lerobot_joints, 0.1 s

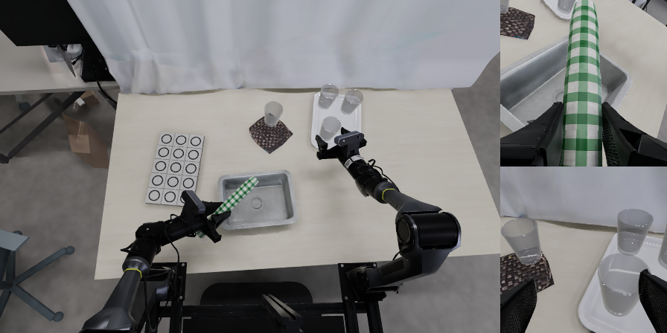R joints -17 101 -41 -24 -35 16, 449 -228 149, 88 28 -39, 30 -95 0, 84. L joints -3 61 -14 -88 51 102, 191 124 169, 43 -77 -47, -74 -60 31, 31. Camera 11 59 981, 36 -2 -93, 0 -100 2
{"right_j1.pos": -16.8, "right_j2.pos": 101.3, "right_j3.pos": -41.4, "right_j4.pos": -24.5, "right_j5.pos": -34.6, "right_j6.pos": 15.7, "right_grip.pos": 84, "left_j1.pos": -3.3, "left_j2.pos": 61.5, "left_j3.pos": -13.6, "left_j4.pos": -88.2, "left_j5.pos": 51.3, "left_j6.pos": 102.3, "left_grip.pos": 32}

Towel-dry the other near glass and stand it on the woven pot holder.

{"right_j1.pos": -20.8, "right_j2.pos": 103.0, "right_j3.pos": -37.1, "right_j4.pos": -20.9, "right_j5.pos": -39.2, "right_j6.pos": 11.1, "right_grip.pos": 84, "left_j1.pos": -3.3, "left_j2.pos": 61.5, "left_j3.pos": -13.6, "left_j4.pos": -88.2, "left_j5.pos": 51.3, "left_j6.pos": 102.3, "left_grip.pos": 0}
